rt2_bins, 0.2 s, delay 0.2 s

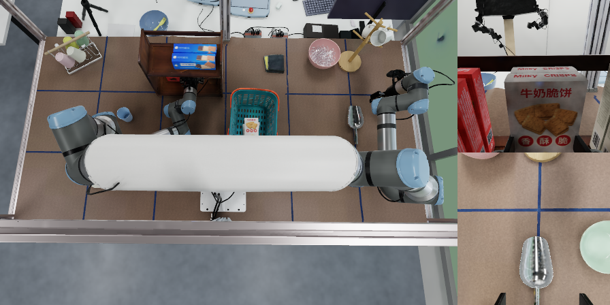R 445 -833 237, 2 13 -99, 0 -99 -13, 87. L 700 193 92, 93 -1 -36, -2 -100 -1, 75. Camera -152 -17 1611, 22 -1 -98, 0 -100 1

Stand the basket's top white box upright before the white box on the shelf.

0 128 128 128 128 128 128 1 128 128 128 128 128 128 0
